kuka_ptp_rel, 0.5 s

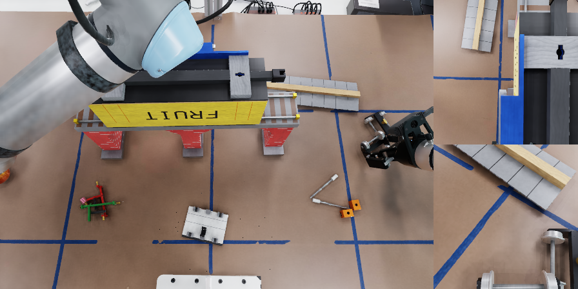R joints 40 -97 94 -29 96 32, 466 -497 27, 43 15 -89, 52 -85 11, 87. L joints -51 -158 -88 -57 -123 38, 568 41 370, 0 1 -100, -100 -2 0, 36. Camera 188 -17 806, 35 -1 -94, -1 -100 1

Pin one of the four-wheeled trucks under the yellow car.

R: PTP_REL {A1 -0.04, A2 0.02, A3 -0.07, A4 0.04, A5 -0.03, A6 0.02}
R: GRIP(47.2)
L: GRIP(35.5)
